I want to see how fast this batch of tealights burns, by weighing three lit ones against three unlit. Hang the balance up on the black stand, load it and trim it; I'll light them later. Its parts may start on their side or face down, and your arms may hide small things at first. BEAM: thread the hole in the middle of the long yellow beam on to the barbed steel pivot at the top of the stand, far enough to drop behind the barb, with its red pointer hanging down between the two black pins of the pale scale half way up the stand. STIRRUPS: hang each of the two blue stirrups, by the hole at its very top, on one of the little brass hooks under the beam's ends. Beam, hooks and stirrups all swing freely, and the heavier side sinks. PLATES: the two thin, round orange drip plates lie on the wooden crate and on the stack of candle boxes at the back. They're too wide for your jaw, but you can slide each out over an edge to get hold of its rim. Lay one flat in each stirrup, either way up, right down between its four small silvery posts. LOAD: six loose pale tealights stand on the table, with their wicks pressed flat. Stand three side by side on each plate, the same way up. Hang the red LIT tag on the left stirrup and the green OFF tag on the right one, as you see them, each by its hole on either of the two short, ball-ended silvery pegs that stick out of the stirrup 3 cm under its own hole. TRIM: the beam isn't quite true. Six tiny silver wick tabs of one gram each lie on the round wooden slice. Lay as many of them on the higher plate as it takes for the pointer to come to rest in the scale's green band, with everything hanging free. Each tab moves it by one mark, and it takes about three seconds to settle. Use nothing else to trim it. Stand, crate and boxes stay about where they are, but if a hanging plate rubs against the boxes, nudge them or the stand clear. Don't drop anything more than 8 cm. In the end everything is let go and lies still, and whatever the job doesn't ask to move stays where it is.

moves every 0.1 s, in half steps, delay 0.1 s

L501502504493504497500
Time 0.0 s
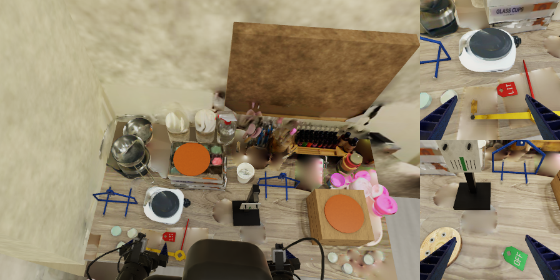C561 R563801302495560580600500506104e570735184 L455801310519560578597498477103e428737196

L499506506489506494500
L499506516483512493500
L499512518476514490500
L503514528472514493485
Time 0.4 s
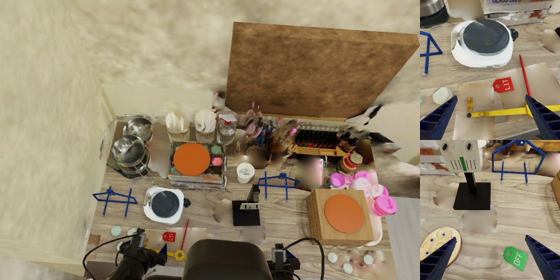C561 R563801302495560580600500506104e570735184 L456803312529568567595488471103e419740205

L504522526469510497485
L510522523470500505474
L513526514471492511482
L525524504478486516487
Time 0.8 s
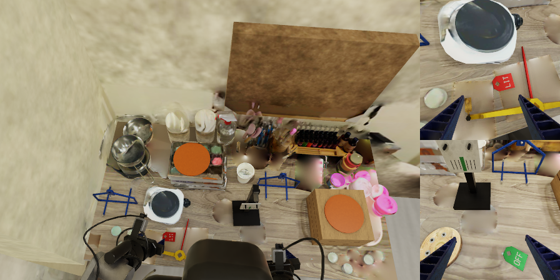C561 R563801302495560580600500506104e570735184 L457809315528583549595484474074e414749221

L524524498481482522500
L537522492490484514500
L534518496500488510500
L527522489499492508500
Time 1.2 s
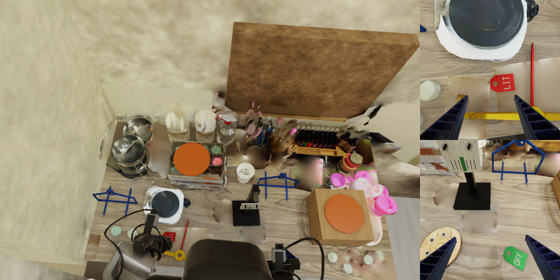C561 R563801302495560580600500506104e570735184 L462813314511588546599495487070e423757228

L523518492501494506500
L515512495e501502508
L513510494500496502500e491500508
L508508499503498504500
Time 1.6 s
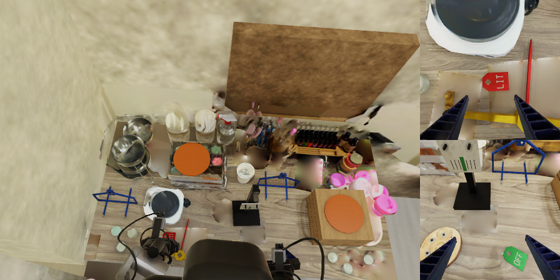C561 R563801302495560580600500506104e570735184 L465816313506588547600498491070e428759227

L513510496502498502500
L510510496504496501500
L511512494e496498499
L509510494502498502500e491498506
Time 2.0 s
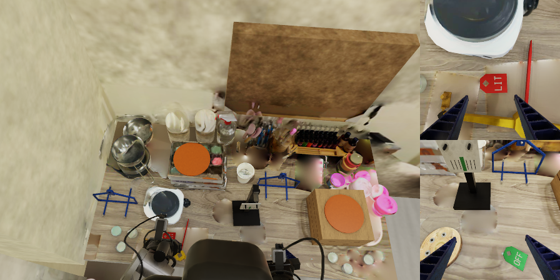C561 R563801302495560580600500506104e570735184 L467818313504587549600499493070e428759227

L502504500
hold
hold
hold
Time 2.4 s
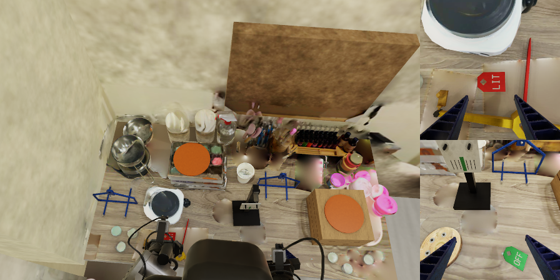C561 R563801302495560580600500506104e570735184 L467818313503587550600500493070e427759228

hold
L501512508
L503524516
L503530518
L501530518
L500524514e492504524
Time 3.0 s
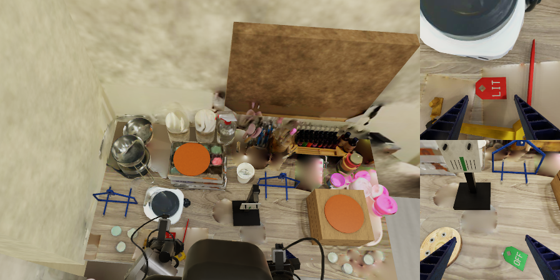C561 R563801302495560580600500506104e570735184 L468824316503587550600500493070e427759230

L500516510e488502522
L501508504498502500460
L502502500498500500460
L500500500500500500460
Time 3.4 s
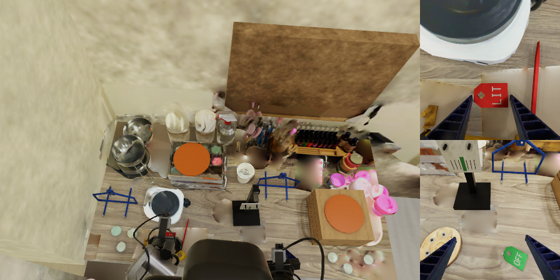C561 R563801302495560580600500506104e570735184 L468826317503587549600500493050e426760233

L500500500500500500460
L500484500500500500460
L500470498500500500460
L502462502
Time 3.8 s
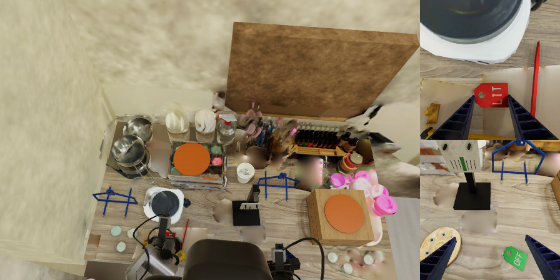C561 R563801302495560580600500506104e570735184 L468823317503587549600500493050e426760234

L500462502e490498512
L500476502e490498512
L502490502
hold
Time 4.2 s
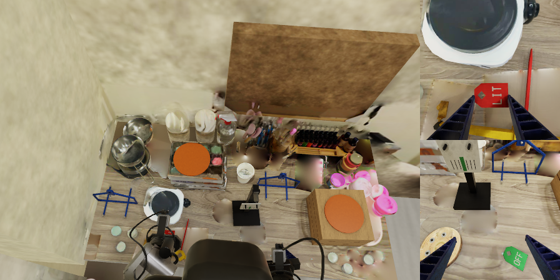C561 R563801302495560580600500506104e570734184 L468818317503587550600500493050e424759234

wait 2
R514500485 L510498496504504497490
R528500473 L517496493509510494490
R543502458 L524496486512514490490
R552502450 L527496483514516489490
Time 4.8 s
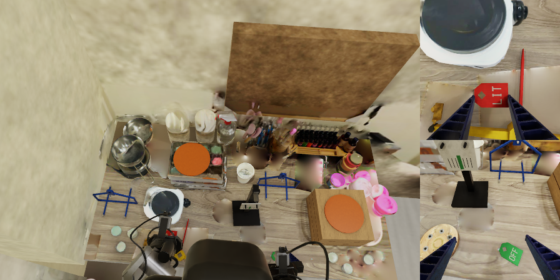C561 R568800298495559580600501506104e574729182 L471817317510583554599496487050e422757232

R550504451 L526496485514514489490
R548504451 L528496485510516490490
R552504448 L530496487510520490490
R552504448 L530494489510520490490
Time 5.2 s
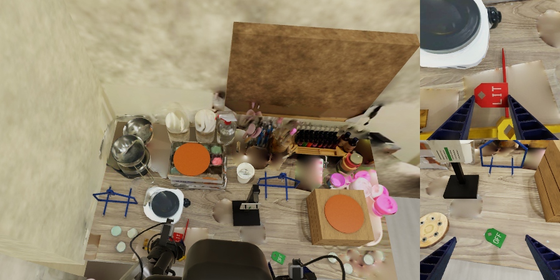C561 R578800288495559580600501506104e582716179 L478816314524576560596490474050e416753228

R552504448 L532498486507522491490
R554504448 L539498489505526491490
R545506456 L532498495503522493490
R535504466 L538496497503526493490
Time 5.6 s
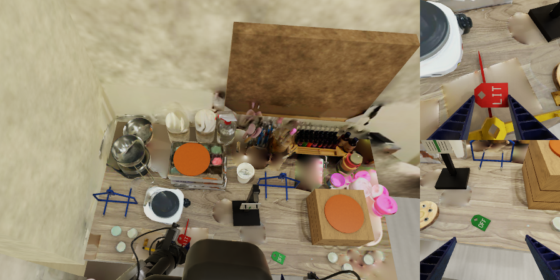C561 R587800278495560580600500506104e589706178 L485815312539572558590485458050e410751231

R529502471 L550496495503532493490
R519502480 L557496498503536495490e481498564
R507502491 L559498498501536496490
L561498502502536498490
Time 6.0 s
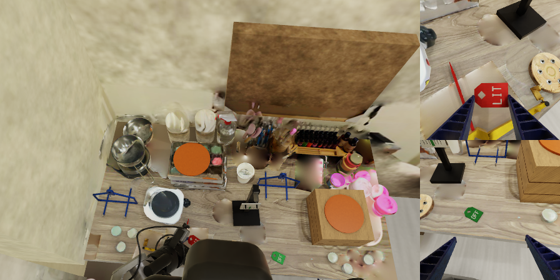C561 R591801275495560580600500506104e591702179 L496814311555569546576482437050e406750243

L563498501502538500490
L569498502500538502490
L569500502501536504490
L543500503502522502490
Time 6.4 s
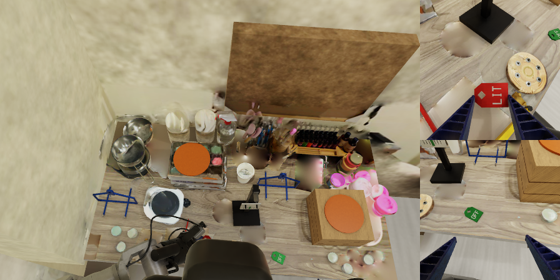C561 R591801275495560580600500506104e591702179 L510814310565570530556482419050e408750261

L543502501501520504490
L558504496499526508490
L555496503501522506490
L553500499501520506490
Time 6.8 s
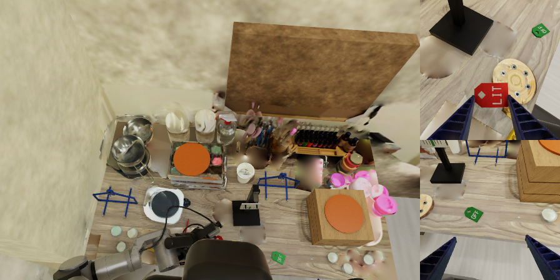C561 R591801275495560580600500506104e591702179 L521813310567572520544484412050e415751274

L560506496500524510490
L562500497499522508490
L560502498502520510490e570506541
L566506493502520514490e581506537
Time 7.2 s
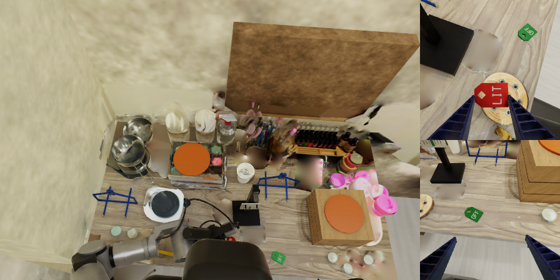C561 R591801275495560580600500506104e591702179 L532815309563577510531487406050e428751284

L571504490502520514490
L567506488505518515490
L566508484507516515490
L568508482509516515490
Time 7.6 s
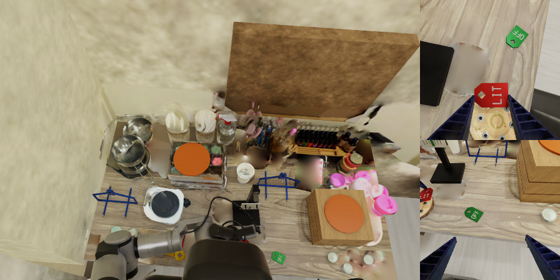C561 R591801275495560580600500506104e591702179 L547815305556583504519491402050e444751290

L539508491506510511490
L530510489506508509490
L530514487508508511490
L539510481510508508490e553482511
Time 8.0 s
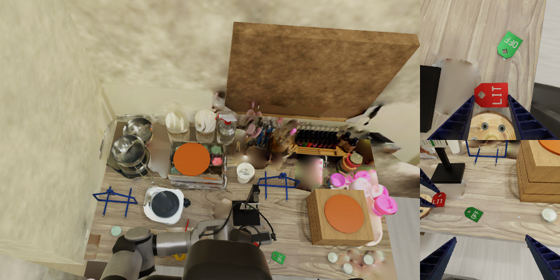C561 R591801275495560580600500506104e591702179 L555817302550587504512497401050e456749292

L523508490507504505490e533480515
L508514499
L504520499
L504522499
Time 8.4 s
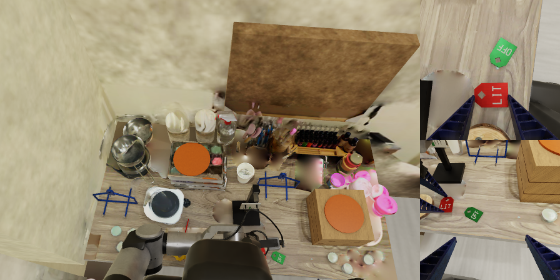C561 R591801275495560580600500506104e591702179 L558820301548588506511501401050e462747293

L504518497500500502490
L502514498e508490509
L502512498e506488513
L498512502
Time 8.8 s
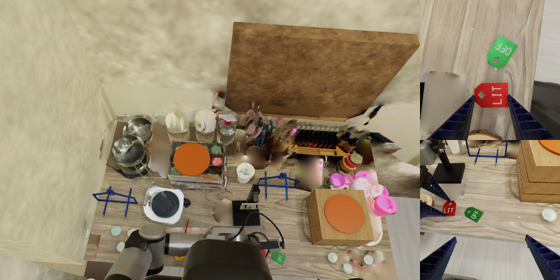C561 R591801275495560580600500506104e591702179 L559823300548588506510501401050e463747293

L496514503
L500512502
L500508500
Le503494506
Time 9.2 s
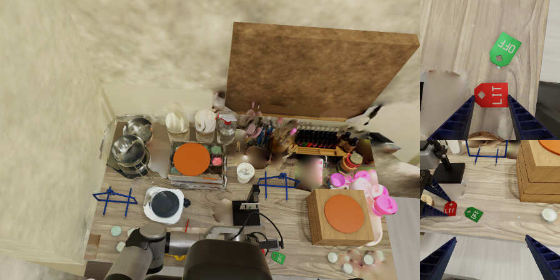C561 R591801275495560580600500506104e591702179 L558825301547588506511501401050e464746294

Le501494506
hold
hold
hold
